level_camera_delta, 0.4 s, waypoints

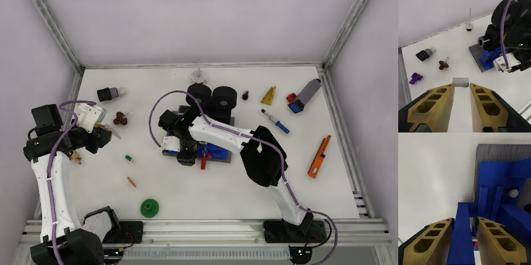R -56 908 416, -5 100 2, 14 -1 99, 33. L -307 721 423, 38 67 63, 85 0 -52, 25. Camera 966, -2 87 49, 100 2 0

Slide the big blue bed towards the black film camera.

R504494499500500499501 L500500500500500500475
